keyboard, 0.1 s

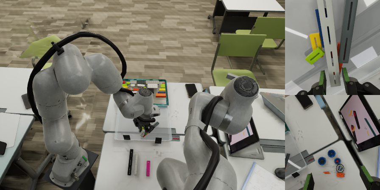R 355 714 566, 16 88 45, 92 2 -38, 87. L 4 1072 676, -2 100 -4, 86 0 -51, 34. Camera 1109, 0 74 68, 100 0 0

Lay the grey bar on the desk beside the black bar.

L> d1 r1 x3
